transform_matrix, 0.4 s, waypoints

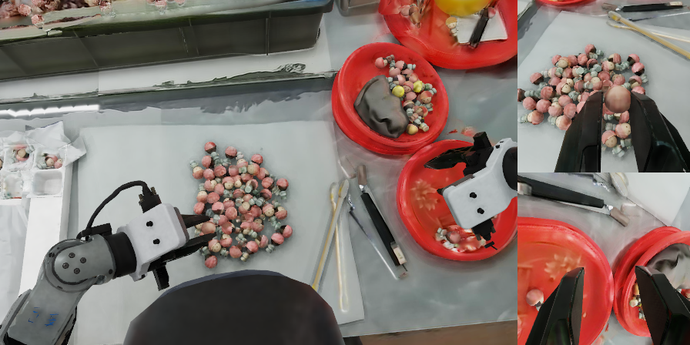R 225 -270 107, 25 43 -87, 85 33 41, 35. L 209 47 104, 21 -83 -52, -98 -21 -5, 17. Camera 98 -4 675, 29 -5 -95, -17 -99 0
right matrix: -0.463 0.851 0.250 0.225 0.841 0.331 0.429 -0.270 0.282 0.408 -0.868 0.107; gripper: 0.035
left matrix: 0.067 -0.976 0.208 0.209 -0.523 -0.212 -0.825 0.047 0.849 -0.054 -0.525 0.104; gripper: 0.017

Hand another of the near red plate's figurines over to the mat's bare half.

right matrix: -0.517 0.837 0.178 0.219 0.848 0.471 0.245 -0.300 0.121 0.277 -0.953 0.088; gripper: 0.036
left matrix: 0.150 -0.958 0.244 0.201 -0.549 -0.286 -0.786 0.095 0.822 -0.016 -0.569 0.078; gripper: 0.000
